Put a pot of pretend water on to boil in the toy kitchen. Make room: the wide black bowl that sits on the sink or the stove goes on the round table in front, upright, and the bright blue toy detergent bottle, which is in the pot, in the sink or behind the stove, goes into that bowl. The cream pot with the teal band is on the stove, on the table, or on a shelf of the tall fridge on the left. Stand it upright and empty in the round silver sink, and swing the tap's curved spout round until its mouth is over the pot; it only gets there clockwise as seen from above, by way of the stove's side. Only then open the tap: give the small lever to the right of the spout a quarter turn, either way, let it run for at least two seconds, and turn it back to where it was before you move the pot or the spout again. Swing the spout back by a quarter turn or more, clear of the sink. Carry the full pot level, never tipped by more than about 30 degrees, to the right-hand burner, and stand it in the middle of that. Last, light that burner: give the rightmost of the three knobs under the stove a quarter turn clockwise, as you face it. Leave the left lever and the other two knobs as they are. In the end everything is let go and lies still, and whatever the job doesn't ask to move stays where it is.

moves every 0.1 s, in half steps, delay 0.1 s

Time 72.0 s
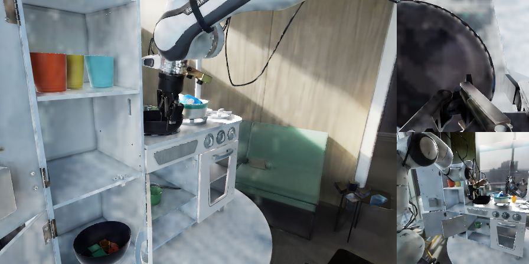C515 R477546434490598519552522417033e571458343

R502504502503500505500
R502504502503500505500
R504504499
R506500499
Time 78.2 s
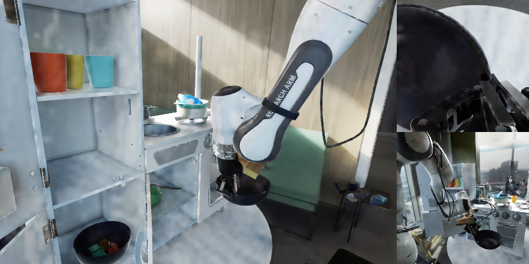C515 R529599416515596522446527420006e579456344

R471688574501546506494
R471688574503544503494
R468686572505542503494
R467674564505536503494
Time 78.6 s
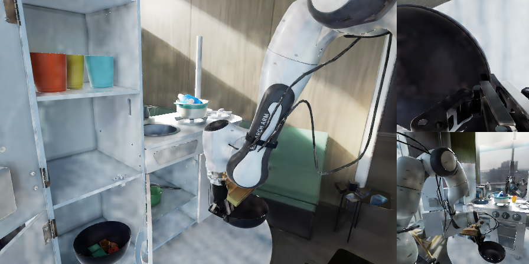C515 R528627426519597516427525437006e565473366

R469662556505530503494
R473638545505524503494
R477618536505518503494
R481588525504512501494
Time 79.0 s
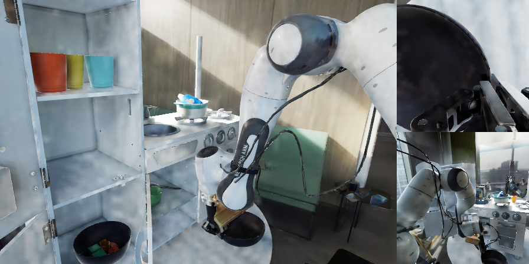C515 R526648433521597514419525446006e556489377

R485566515504508501494
R486544509505506503494
R489528504505504503494
R490518500505504503494
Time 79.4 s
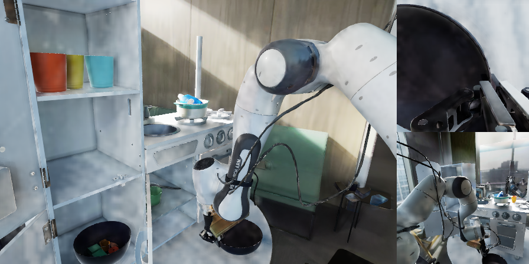C515 R525655434521597514418525448006e553496380

R494512499
R493510497
R495510497
R495510497
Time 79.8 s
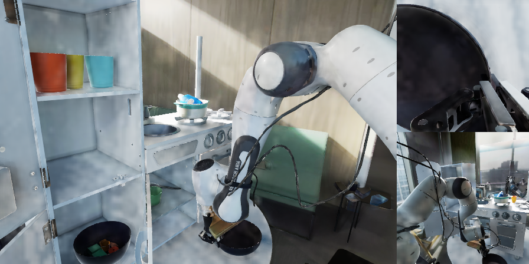C515 R524656435521597515418525449006e552498380

R497508495
R497506495
R499502496
hold
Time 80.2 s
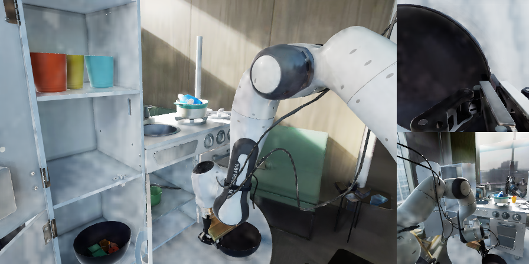C515 R524657434520597516417526450006e551498379

hold
hold
hold
hold
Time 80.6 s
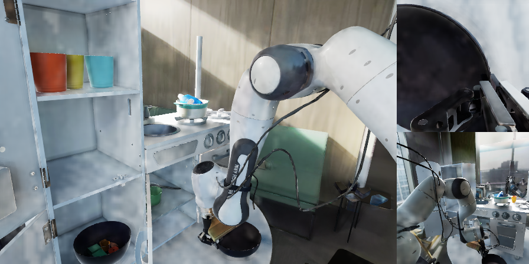C515 R524657435520597516417526450006e550498379

hold
R500498498498500500524
R500498498498500500524
R500498498498500500523
R500498498498500500515
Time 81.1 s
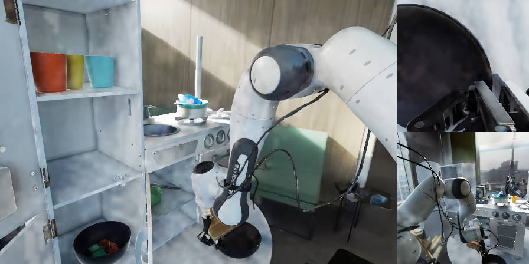C515 R524657435520597516417526450019e550498379

R500498498498498500506
R500498498
R500498498
R502498500
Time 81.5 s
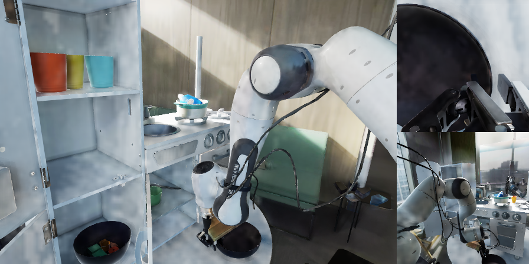C515 R524657434520597516417525450030e551498379

R502498500
hold
hold
hold
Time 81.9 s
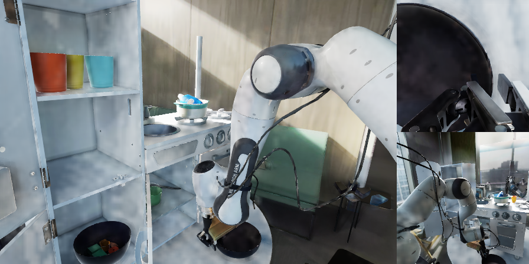C515 R524657435520597515417525449030e551498379

R500492498
R499486496
R499468496
R499450496
R501418496
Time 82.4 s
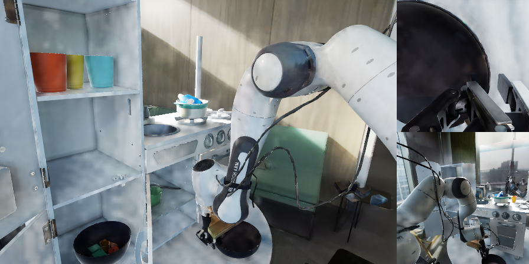C515 R522654435518597516417524449030e552495378

R502392498500500498500
R502362502500500500500
R505342505500498502500
R508328507500498502500
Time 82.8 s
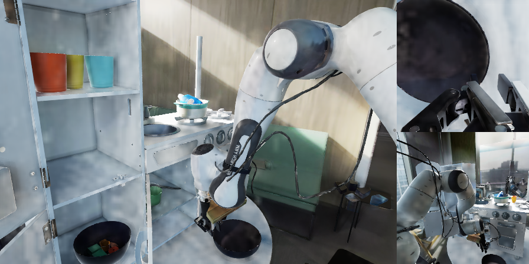C515 R520638437517597517418523449030e558485374

R510320508501496504500
R510320510501496504500
R510320510501496504500
R509324512501496506500
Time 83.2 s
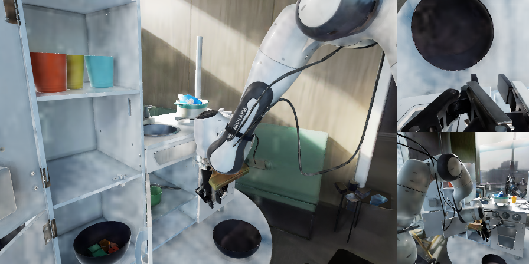C515 R519611442513597519418521447030e568470364

R505326515501494506500
R502328520502494508500
R499330523502494508500
R496332529502494508500
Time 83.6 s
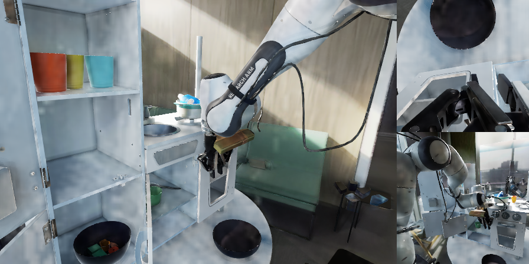C515 R519587445509598520419519444030e576461354

R492332539502494510500
R486334550502492512500
R483336557503492514500
R478342568503490516520
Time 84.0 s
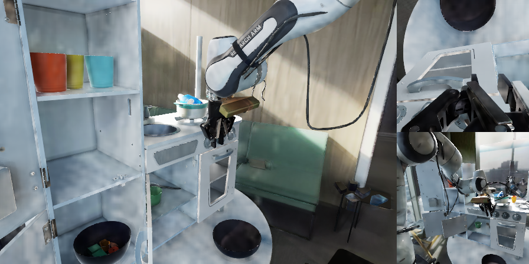C515 R518561450502597522421515441030e582456345

R473346577504490518520
R464356591507486521540
R458364601507484523532
R449376607510482527523
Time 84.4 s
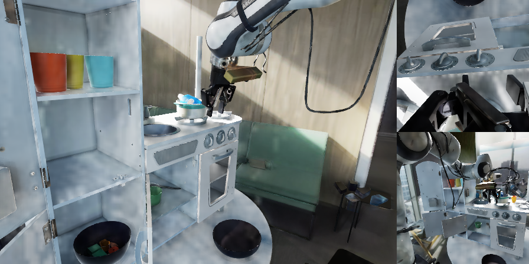C515 R514534461489596527424509435059e584455343

R440388611510480529514
R438410603510480527505
R440428594509482525500
R450450574506486519500
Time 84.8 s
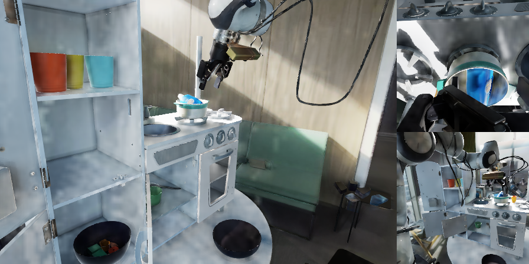C515 R508518472474592531430504429074e583456346

R457464556503490516500
R470482541502496510500
R478494529
R485502524
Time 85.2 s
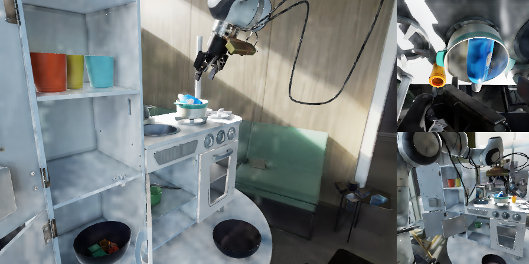C515 R503511478466588532434502425074e582458350

R488504521
R490506521
R492506520
R494506518
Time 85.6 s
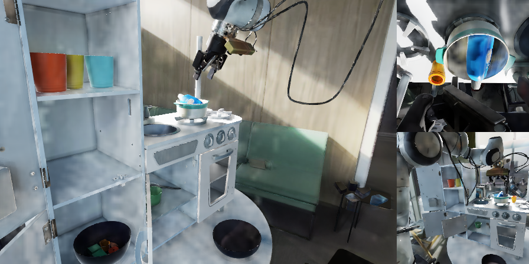C515 R503512479465588532434501425074e582458352

R495504513
R497502507
hold
R502498498
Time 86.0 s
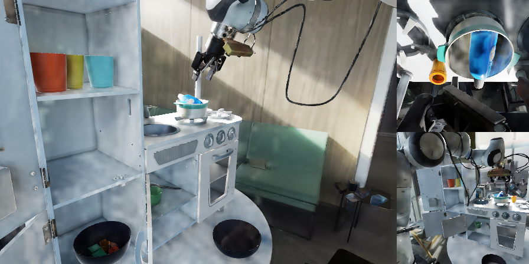C515 R502512481465588532434501425074e581459354

R501498496
R503498495
R503500495
R503500495
